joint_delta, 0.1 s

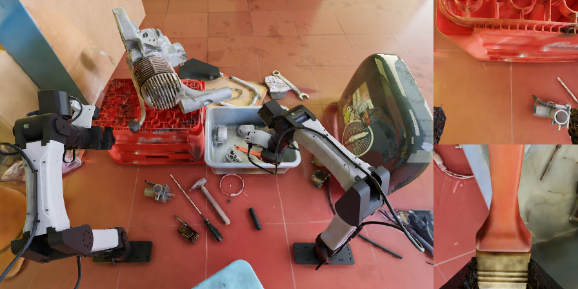R joints 32 99 96 -79 -2 -38, 287 -160 195, 10 11 -99, 94 -34 6, 34. L joints 12 77 99 -84 7 10, 274 390 316, 48 -3 -88, 0 -100 3, 94. Camera -142 7 937, 54 2 -84, 1 -100 -1

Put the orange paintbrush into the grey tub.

R466645650483507524466
